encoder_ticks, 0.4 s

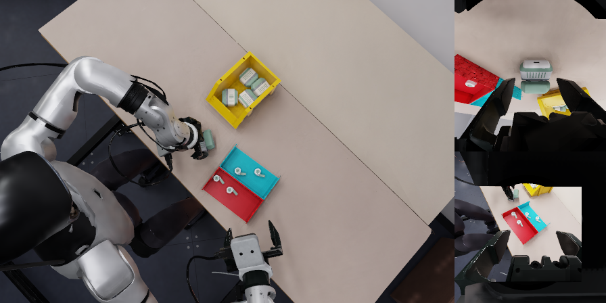R joints 7 -64 -39 -8 28 20 83, 230 -252 158, 47 61 -63, 86 -47 19, 82. L joints -99 33 -99 0 36 -26 -46, 286 -13 34, 29 -15 -94, 45 89 0, 71. Camera 232 -182 838, 10 13 -99, 75 -66 -1
2128,1317,1606,1962,2363,2271,2989,82,916,2428,921,2054,2462,1749,1527,71

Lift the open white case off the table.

2128,1317,1606,1962,2363,2271,2989,82,945,2410,907,2068,2488,1767,1541,70
